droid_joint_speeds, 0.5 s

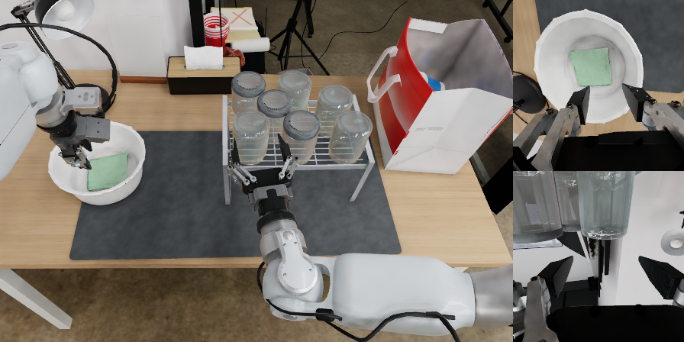R joints 26 56 -77 112 -101 -18 -69, 644 -35 280, 99 14 7, -14 99 0, 87. L joints 122 72 -40 -47 -73 2 60, 696 333 156, 22 1 -98, -97 -9 -22, 46. Camera 153 14 857, 58 -6 -81, -5 -100 4

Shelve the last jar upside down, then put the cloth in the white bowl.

[0.00, 0.00, 0.00, 0.00, 0.00, 0.00, 0.00, 0.13, 0.00, 0.00, 0.00, 0.00, 0.00, 0.00, 0.00, 0.55]
